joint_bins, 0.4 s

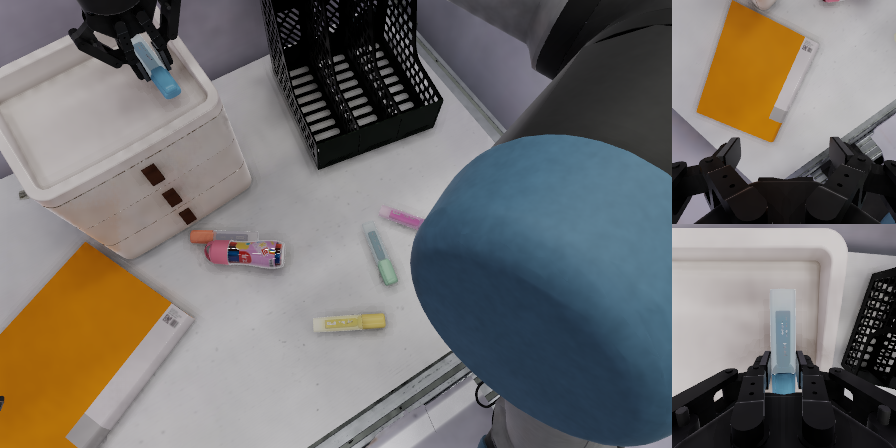R joints -165 -64 68 -95 -90 10, 622 -4 289, 0 0 -100, 8 -100 0, 23. L joints -203 -116 115 -88 -90 17, 330 307 324, -2 1 -100, -65 -76 0, 85. Camera 152 7 744, 30 -20 -93, -53 -85 1

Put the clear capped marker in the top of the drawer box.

128 128 128 128 128 128 1 128 128 128 128 128 128 255
